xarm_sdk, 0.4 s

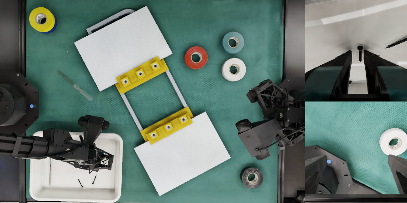R 1 -267 220, -1 6 -100, 83 56 2, 70. L -188 206 17, -33 7 -94, -17 -98 -2, 14. Camera 33 20 884, -2 -2 -100, 2 -100 2
right.set_servo_cartesian([1.3, -267.2, 219.6, 178.6, -3.2, 124.1])
right.set_gripper_position(850)
left.set_servo_cartesian([-188.1, 206.4, 17.0, -179.1, 20.0, -9.7])
left.set_gripper_position(173)

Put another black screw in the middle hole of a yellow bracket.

right.set_servo_cartesian([1.4, -267.3, 219.5, 178.6, -3.3, 124.0])
right.set_gripper_position(844)
left.set_servo_cartesian([-189.5, 205.0, 15.7, -179.5, 20.3, -9.9])
left.set_gripper_position(174)
